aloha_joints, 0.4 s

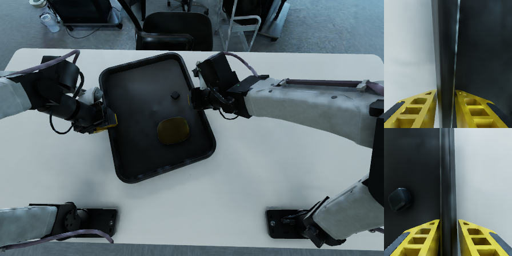R joints 38 109 67 -9 -1 23, 376 -16 65, 48 39 -79, 33 -91 -25, 19. L joints -1 89 53 -46 15 -20, 278 263 62, 13 -26 -96, 30 -91 29, 18. Camera 60 0 548, 39 0 -92, 0 -100 0
[-0.017, 1.551, 0.919, -0.809, 0.266, -0.353, 0.20, 0.657, 1.909, 1.167, -0.164, -0.009, 0.396, 0.20]

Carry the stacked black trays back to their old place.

[-0.274, 1.613, 0.938, -0.750, 0.236, -0.663, 0.00, 0.479, 1.834, 1.024, -0.143, -0.162, 0.243, 0.00]
